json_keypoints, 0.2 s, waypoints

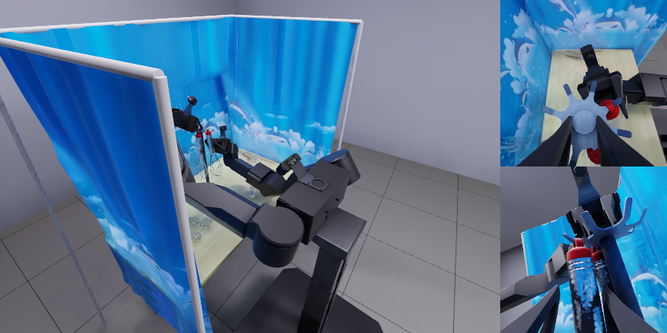R 665 -67 338, -5 77 63, 92 28 -28, 42. L 705 -40 405, 5 -78 -62, -100 -6 0, 25. Base. Camera -109 569 871, 53 -63 -56, -76 -64 0
{"right": {"points": [670.1, -159.6, 261.9, 635.8, -75.8, 346.7, 693.2, -58.2, 329.5]}, "left": {"points": [699.3, 54.0, 479.6, 682.5, -41.0, 404.9, 727.4, -38.4, 405.0]}, "base": [0.0, 0.0, 0.000]}

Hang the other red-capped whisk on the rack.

{"right": {"points": [670.1, -160.7, 262.6, 635.3, -77.1, 347.5, 693.4, -59.3, 330.3]}, "left": {"points": [699.1, 53.9, 479.6, 685.1, -41.0, 404.8, 724.6, -38.6, 405.0]}}
